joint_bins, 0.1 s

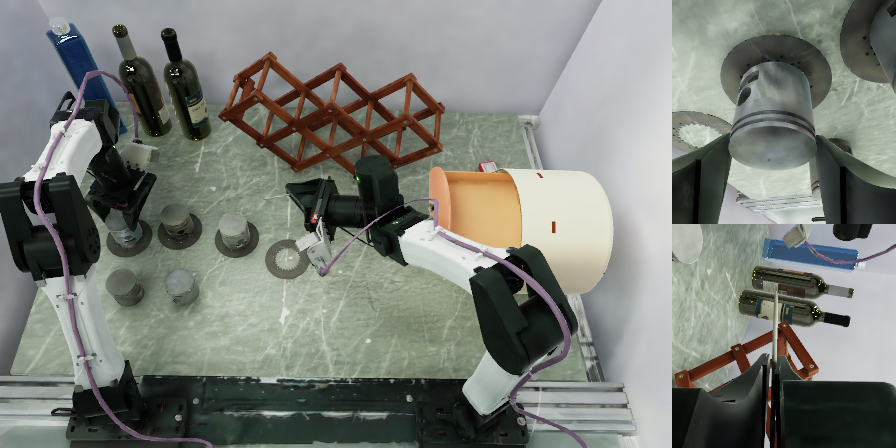R joints 32 97 57 17 -44 -106, 364 30 207, 21 94 -27, 7 26 96, 2. L joints 9 126 106 -70 -1 27, 383 391 69, -1 0 -100, -30 -95 0, 58. Camera -150 -23 944, 52 -3 -85, 0 -100 4

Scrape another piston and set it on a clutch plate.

128 128 128 128 128 128 0 128 128 128 128 128 128 50
